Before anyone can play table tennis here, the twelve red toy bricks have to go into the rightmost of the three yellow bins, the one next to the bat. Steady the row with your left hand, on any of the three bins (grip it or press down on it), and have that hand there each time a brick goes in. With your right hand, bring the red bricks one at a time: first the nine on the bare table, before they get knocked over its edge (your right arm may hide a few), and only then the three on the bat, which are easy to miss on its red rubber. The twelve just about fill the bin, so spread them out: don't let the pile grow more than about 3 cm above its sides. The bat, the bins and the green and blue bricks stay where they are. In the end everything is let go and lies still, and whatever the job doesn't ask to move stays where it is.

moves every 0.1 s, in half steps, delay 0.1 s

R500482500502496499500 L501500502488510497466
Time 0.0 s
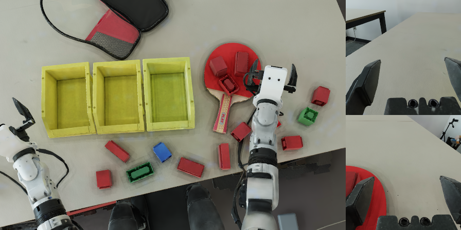C575 R566694340526518595596484477084e546669254 L396685303442498582582498557084e445676227

R500462500502494499500 L505500503475520492466
R498446501504492499468 L516498510466528487479
R497440503504492499468 L527496517464530487495
R486436497504486499480 L537496524464530487500
R475432492502480500500 L543496527464528487500
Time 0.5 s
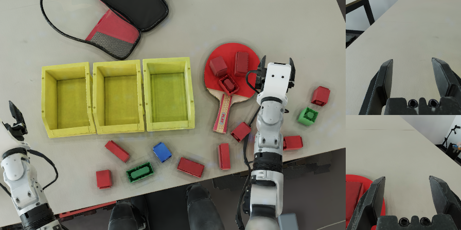C575 R565686340521516596597482482055e549672251 L398685304456517588589503545051e441675225

R455436482500474500500 L550492531469528486500
R440444478498472501500 L550494531469526486500
R442460477496474501500 L541496525474520489500
R439478474494476500500 L538500522476516490500
R433492470492476500500 L538502520476516490500
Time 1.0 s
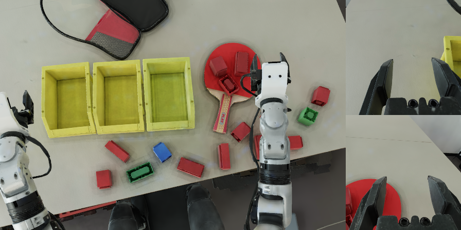C575 R556676336505517598598481498053e553673247 L407682311473537589596504527051e437669230

R426500467491476502500 L540498523476518490500
R422506466489476501500 L538496522475518492500
R421508463487476501500 L540498523473518491500
R423510464487476501500 L538498522473518491500
R423512462485478500500 L522504512481510493500
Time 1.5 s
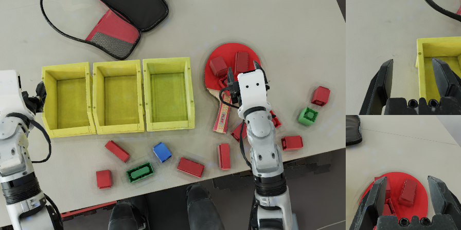C575 R540675329487523596596480518053e553675243 L417680317489553584599501513051e437659238

R426514460484478500500 L504510501488502497500
R428516459482478499500 L499504498
R428516457480480497500 L500496502
R427514456480482497500 L501492504
R428514457480482497500 L501490504
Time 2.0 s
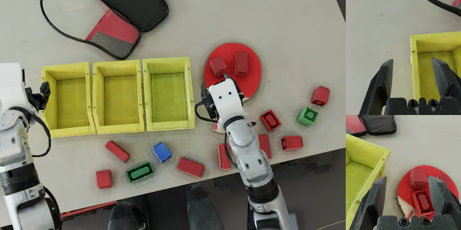C575 R522678320470536589591481538053e551676244 L419682318493561579600499509051e438654242

R431516455478482496500 L501492502
R431518455477484494500 L501494502
R431518453475484494500 L502496500
R432520452473484493500
R434522452473484491500
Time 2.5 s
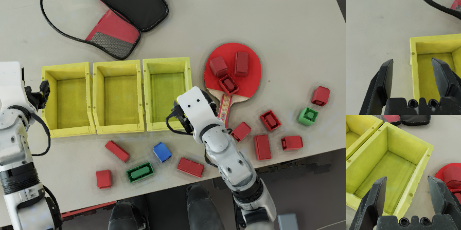C575 R507680312461548579584484551053e546676247 L419681318493560580600499509051e438653242

R436522453475484492500
R441522456475486492500
R443520456477486492500
R434522452474482495500
R430520449474482497500
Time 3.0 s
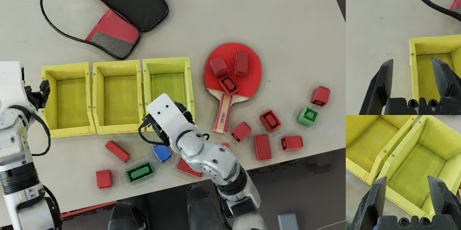C575 R493683302458563565577487563053e536673253 L420680318494560580600499509051e438653242

R427520448476482496500
R426518450476482496500
R431516453480484497500
R453512467484488498500
R461510474488490499500
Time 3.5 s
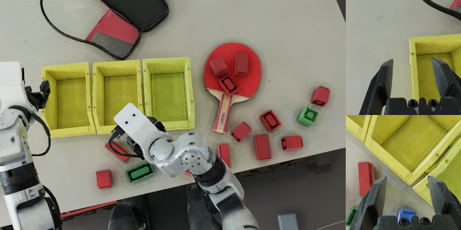C575 R478686293453572550569494573053e528670256 L420680318494560580600499509051e438653242

R462506478492492500500e495486513
R460504477492492500500e498484514
R466504479491494502500
R470504480491494502500
R475502485493496502500
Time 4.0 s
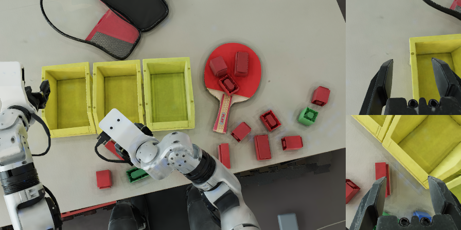C575 R472688289452576545565496576053e526668258 L420680318494560580600499509051e438653242

R478500488495496503500e503486513
R480500489495496503500e507484514
R479500486495496503500
R475500483493496504500
R484496492495498503500
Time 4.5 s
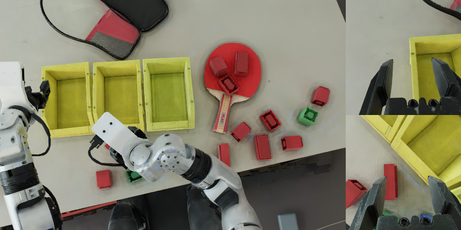C575 R468689287452577542563497578053e526666260 L420680318494560580600499509051e438653242

R491494496
R493494496
R493494496
R494494499e503494505
R494494499
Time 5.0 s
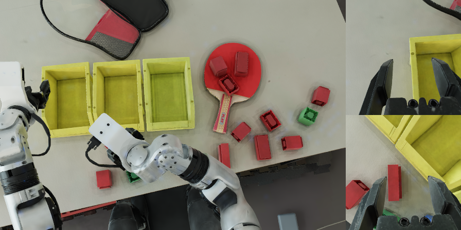C575 R467689286451577541562497578053e525666260 L420680318494560580600499509051e438653242

R495496497
hold
hold
hold
hold
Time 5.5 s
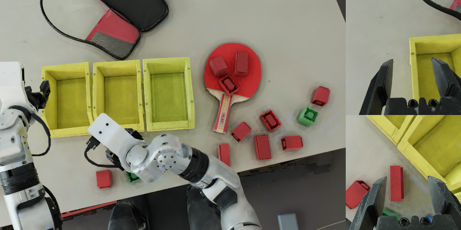C575 R467689286451577540562499578053e525665260 L420680318494560580600499509051e438653242

R500524484 L503518486500498500490
R501548465500498502500 L509536473500496500490
R500546467 L512528476502496499494
R493540488 L512518493
R488544505 L506524500
R487550509 L501536502
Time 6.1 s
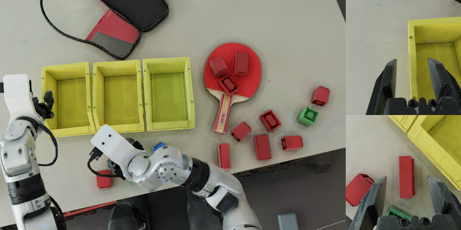C575 R466696281449577539561501579053e527670256 L421688314492560579599499511041e438661238

R491548510 L499536506
R496532507503500497460 L497522505501498502460
R499518504500500498460 L498512501500498502460
R502508500500500498462 L498502501500500502474
R502504499500500498478 L498502500500500502490
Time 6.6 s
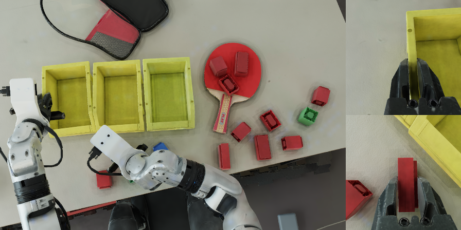C575 R464703283449577539562500579023e527670256 L422693315492559580599498511011e440663237

R502504499500498498478 L498502500500500502490
R502504499500498498478 L498502500500500502490
R502474499504498501490
R502444500507500504490
R498430500506500508490 L496502499
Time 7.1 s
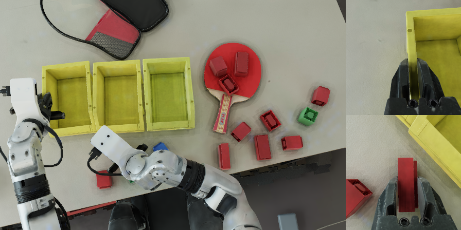C575 R465701283450577540561499579023e527670256 L422693315493559580599498511011e440663237

R498420501510500517490 L496502499
R498416501513500522490 L496502499
R496428501513500520490 L499502498
R510438517510508519490
R521438532508516518490
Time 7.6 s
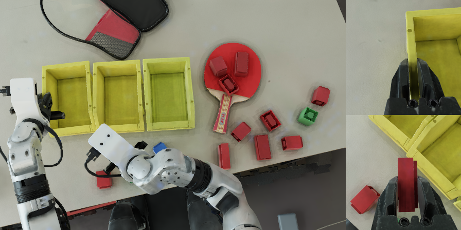C575 R464686283442567547562499579023e527669257 L422693315493559580599498510011e440663237

R520452528504514516490
R525464538499520510490
R534470552496528507490
R528478542497524505490
R531488547493526504490
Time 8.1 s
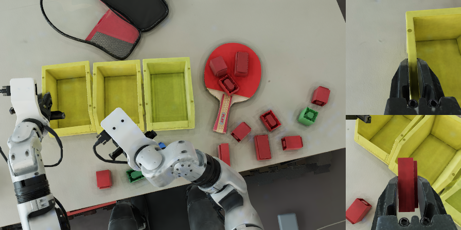C575 R470678292445561556573502569023e529668258 L422692315492559580599499511011e440663237

R539492556489530503490
R531494547491524502490
R533494548491524502490
R537494555489528501490
R548492570485536500490
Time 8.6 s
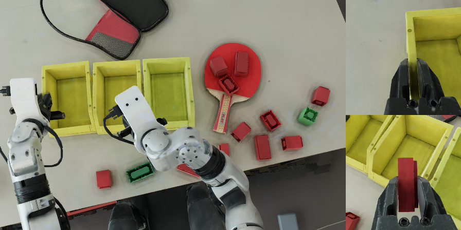C575 R475677300454564561583506556023e530666260 L422692315492559580599499511011e440663237

R549494573485540500490
R551496573484540500490
R550498569485538500490
R538498551492528500490
R531500541494524500490
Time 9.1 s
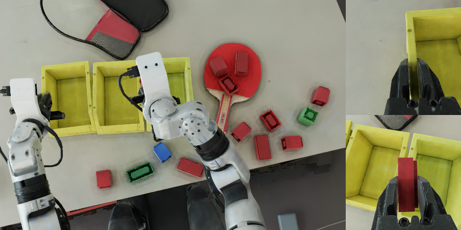C575 R486676316473572564595510529023e529659265 L421692315492559580599499511011e440663237

R525498538496522501490
R527498538496524501490
R523498531496518501490
R518500525498516501490
R513502520500516502490
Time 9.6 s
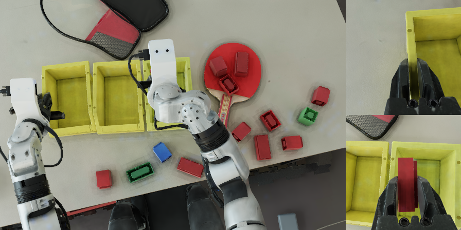C575 R491678322482575563598511514023e528655266 L421693315492559580599499511011e440663237

R510504517500516500490
R506502516502514500490
R508502517502512500490
R506502516501512502490
R503498511502508500490
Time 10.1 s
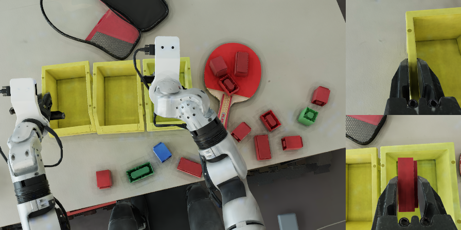C575 R494681325489577563599512504023e527655266 L421693315492559580599499511011e440663237

R500494508
R500488506
R499488506
R499488506
R499488506
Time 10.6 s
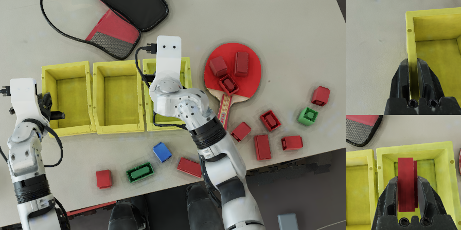C575 R494682326490577563599512501023e526654266 L421693315492559580599499511011e440663237

R499490504
R501494502
R501496502
hold
hold
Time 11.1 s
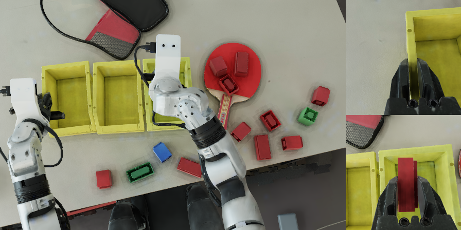C575 R494681326490576564599512501023e526654266 L421693315492559580599499511011e440663237

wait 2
R499530504499502504490
R499558506499504506490
R500574508499506506490
R499560504499504504490
R500550502
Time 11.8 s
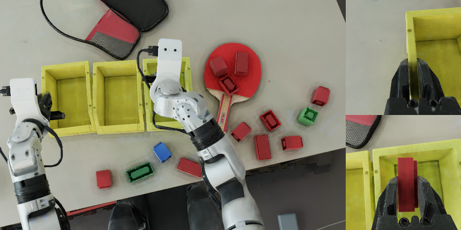C575 R494687327489576564599515499023e526656266 L421693315492559580599499511011e440663237

R500546500
R499544498
R501540496498502500490
R501530496
R501526496
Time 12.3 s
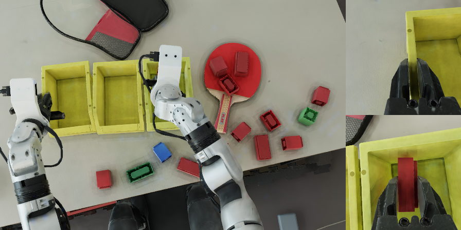C575 R493696328489575565599516498023e525658264 L421693315492559580599499511011e440663237

R501524496
R499526496
R500528494
R500528494
R501522494
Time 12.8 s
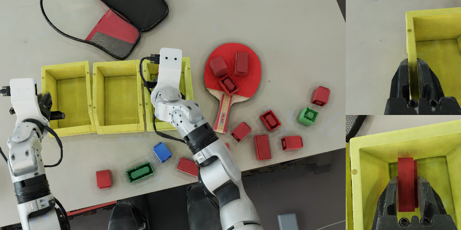C575 R493699329489575565599517498023e525659264 L421693315492559580599499511011e440663237

R501518494498500500514
R500512494498500500510
R500510494498500500508
R500510494
R500510494
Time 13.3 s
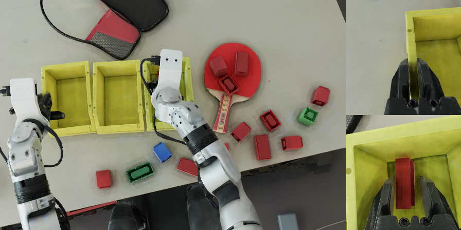C575 R494700328489575565599517497032e525659264 L421693315492559580599499511011e440663237

R499506496
hold
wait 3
R504468501500488498500
R506434500500478498500
R509406498500468498500
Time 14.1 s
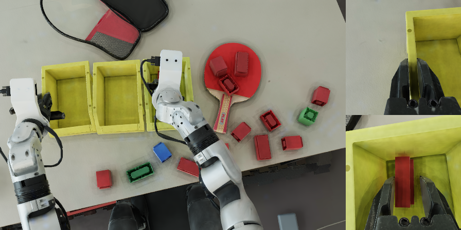C575 R494700328489575565599516499032e525660264 L421693315492559580599499511011e440663237

R501392494502462500500
R503396486502458499527
R506406477500456498527
R509434459500456498515
R511454447500456498500
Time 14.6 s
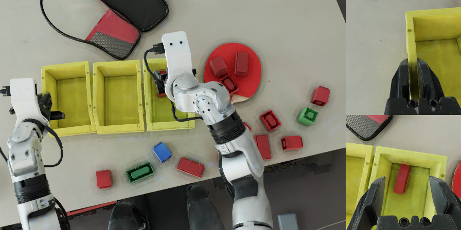C575 R498679327475575561596510527057e535652267 L421693315492559580599499511011e440663237

R512482431502456500500
R516500423500458500500
R509502440501470502500
R506502444501472502500
R512510437501470502500e559508472
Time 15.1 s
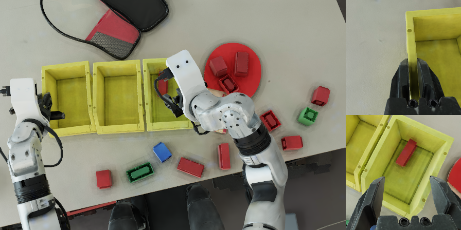C575 R502678313461576552584507553058e547654264 L421693315492559580599499511011e440663237

R517514440502472500500e561502470
R512514437504470501500
R506520429501468504500
R515516442502474500500
R518510447506476501500
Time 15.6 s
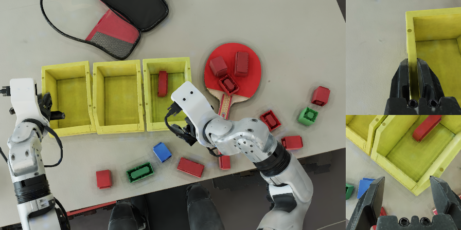C575 R505684298452577542570506571058e558656257 L421693315492559580599499511011e440663237

R519512443506474501500e553486456
R521512450506476501500e550484457
R516512446506474501500
R514516444504474501500
R519514449506476500500
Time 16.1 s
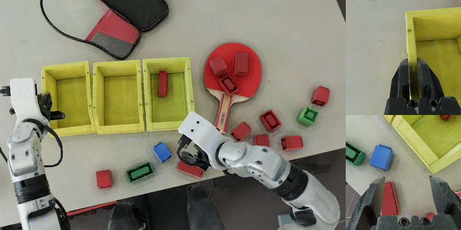C575 R509690284445577531554505584058e568655248 L421693315492559580599499511011e440663237

R510502478508486502500
R508500484506490501500
R510502484504490499500
R516506479502490499500
R512504485504492499500
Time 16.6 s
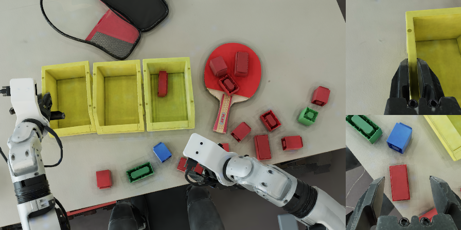C575 R512692275441577525542503590058e573652241 L421693315492559580599499511011e440663237

R511504490504496501500
R510502494504496499500
R512502495502496499500
R512502495
R512504493502498499500
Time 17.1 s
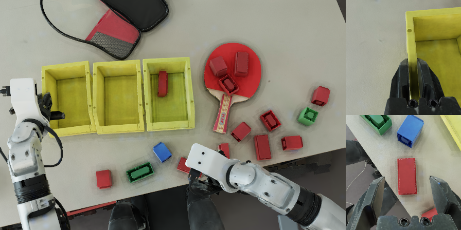C575 R513694271440577522537502593058e575651238 L421693315492559580599499511011e440663237

R511502497
R510500502
R507498506
R508498508
R509500506
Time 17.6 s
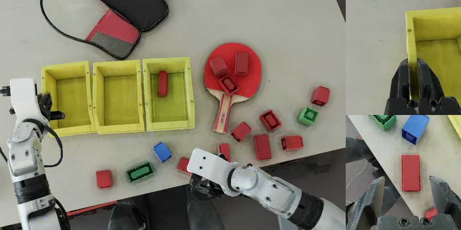C575 R513694269439576522535501594058e576650237 L421693315492559580599499511011e440663237

R509500506
R507500506
R505500505
hold
hold
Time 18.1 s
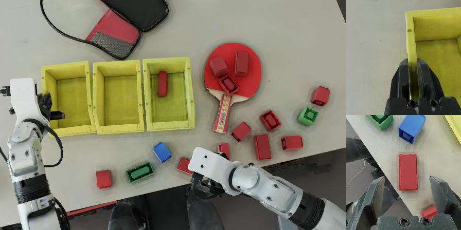C575 R514694270440577523536501593058e576650236 L421693315492559580599498511011e440663237

hold
hold
R493524504
R483546508
R481556510500498500500
R486550507
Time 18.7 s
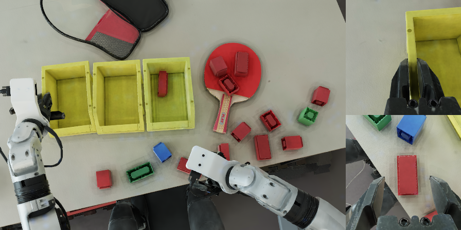C575 R512698271440576523537501593058e574653237 L421693315492559580599498511011e440663237

R488540505
R486534505
R491522504500498500460
R494510500500498500460
R494500499500498500460
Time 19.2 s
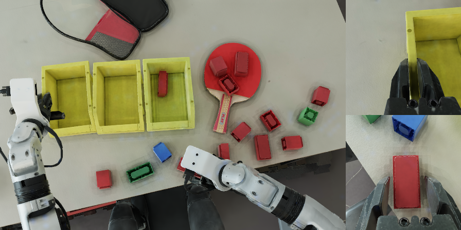C575 R511706273440577523537501593038e572659238 L421693315492559580599498511011e440663237

R492498498500498502470
R494498499500498502470
R494498499500498502470
R493464502504506509490
R494430507506514516490
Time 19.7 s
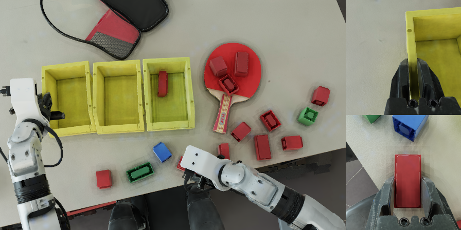C575 R510706273440577522536501593031e572659238 L421693315492559580599498511011e440663237

R493412521507522520490
R491412535505528520490
R490428549503532519490
R489440557502534517490
R489458567500536515490
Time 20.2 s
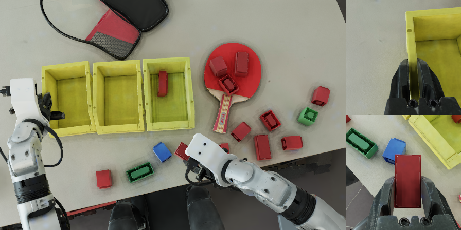C575 R508690280436567537552503585031e572657239 L421693315492559580599498511011e440663237

R492470572498540510490
R490480570494540507490
R489484567491540504490
R485492560485538500490
R482496555482536497490
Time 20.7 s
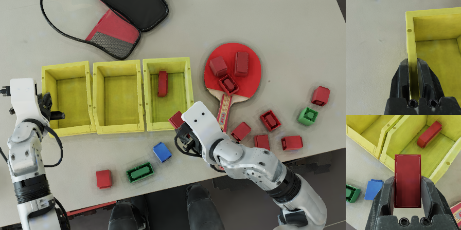C575 R504682296444562555574507567031e563661249 L421693315492559580599498511011e440663237

R480498546479534495490
R479500542475534494490
R476504535473532493490
R478506529473530491490
R485504519483522494490e447500521
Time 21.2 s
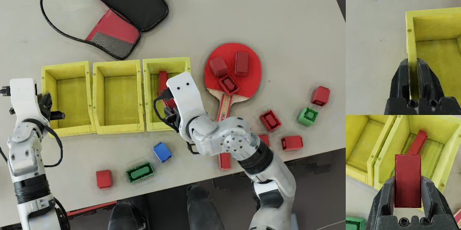C575 R499680306460571558587511547031e551660259 L421693315492559580599498511011e440663237

R488506515485520496490e449504514
R487502517486520497490
R492500523489522495490
R491498512492512498490
R492504506494510500490
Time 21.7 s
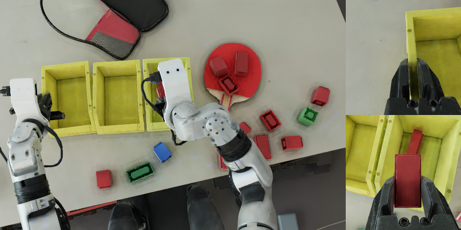C575 R496682311474579555595512529031e539660264 L421693315492559580599498511011e440663237

R492504506496510501490e469510498
R490506508496512501490e464514497
R495506511498514500490
R505508512499516496490
R499504506500510498490
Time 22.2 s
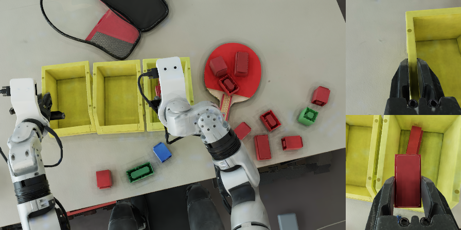C575 R495685312479582553597513520031e534661263 L421693315492559580599498511011e440663237

R497498503
R497496503
R496496501
R496494501
R494494500
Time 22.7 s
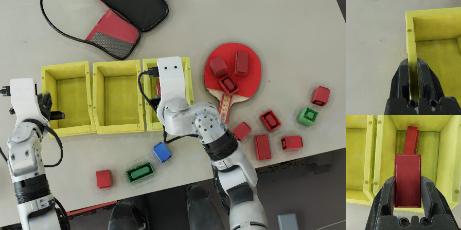C575 R495685312481582553598512516031e533661263 L421693315492559580599498511011e440663237

R496494501
R496494501
R496496501
R498496501
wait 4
R499526496497508512490
R498546491497512520490
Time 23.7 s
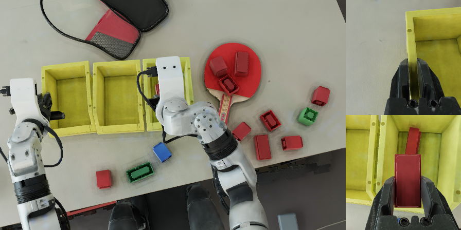C575 R494685312480582554598513516031e533662263 L421693315492559580599498511011e440663237

R500546494498514522490
R500536500500510515490
R500532500501508511490
R500534498500506508490e497524481
R501532496499504506490e496520483
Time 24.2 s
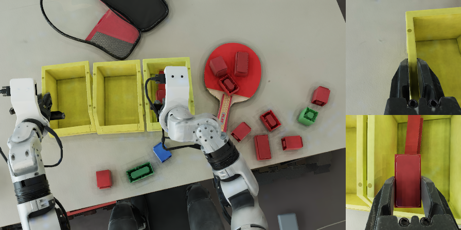C575 R494693311475580554597524509031e535668259 L421693315492559580599498511011e440663237

R502518499
R508518500
R505522497
R505526497
R503526497
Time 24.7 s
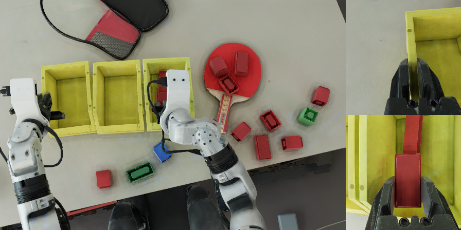C575 R494697311473579555596527508031e535670257 L421693315492559580599498511011e440663237

R503526497
R503520497498502500514
R503514495498502500512
R501510494498502500510
R501508494
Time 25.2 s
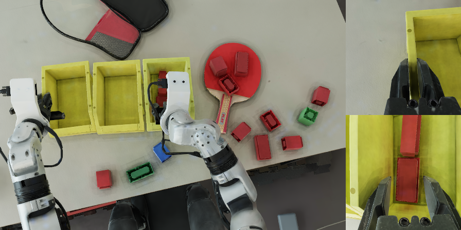C575 R494700311473579555596527508041e535671256 L421693315492559580599498511011e440663237

R503508497
R503508497
R503506497
R503504497
R500502498
